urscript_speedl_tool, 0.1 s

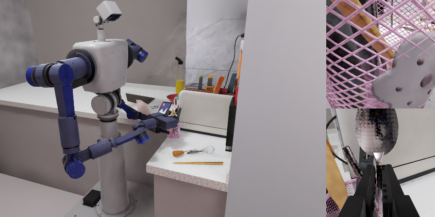R 70 542 1329, 71 11 70, 70 4 -71, 5. L 53 633 1356, 76 8 -64, -64 -1 -77, 81. Camera 670, 0 34 94, 100 0 0

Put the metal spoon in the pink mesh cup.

speedl(in_tool([-0.051, 0.000, 0.002, 0.00, 0.00, 0.00]), a=5) # right
rq_move(251) # right
speedl(in_tool([0.000, 0.000, 0.000, 0.00, 0.00, 0.00]), a=5) # left
rq_move(25) # left
